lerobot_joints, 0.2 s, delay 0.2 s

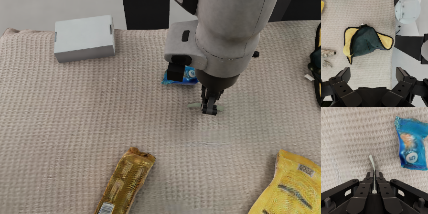R joints 6 19 9 -140 -8 159 78, 465 -111 30, 1 0 -100, -98 19 -1, 2. L joints 0 -41 -1 -153 -1 113 45, 331 241 309, 1 0 -100, -100 0 -1, 85. Camera 740 -206 549, -45 0 -89, 0 100 0
{"right_j1.pos": 5.9, "right_j2.pos": 19.2, "right_j3.pos": 9.1, "right_j4.pos": -140.0, "right_j5.pos": -8.4, "right_j6.pos": 159.3, "right_j7.pos": 78.3, "right_grip.pos": 3, "left_j1.pos": -0.2, "left_j2.pos": -40.9, "left_j3.pos": -1.0, "left_j4.pos": -153.3, "left_j5.pos": -1.0, "left_j6.pos": 112.7, "left_j7.pos": 44.6, "left_grip.pos": 100}

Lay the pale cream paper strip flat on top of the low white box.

{"right_j1.pos": 3.6, "right_j2.pos": 7.0, "right_j3.pos": 10.7, "right_j4.pos": -144.2, "right_j5.pos": -2.4, "right_j6.pos": 150.9, "right_j7.pos": 72.1, "right_grip.pos": 0, "left_j1.pos": -0.2, "left_j2.pos": -40.9, "left_j3.pos": -1.0, "left_j4.pos": -153.3, "left_j5.pos": -1.0, "left_j6.pos": 112.7, "left_j7.pos": 44.6, "left_grip.pos": 100}
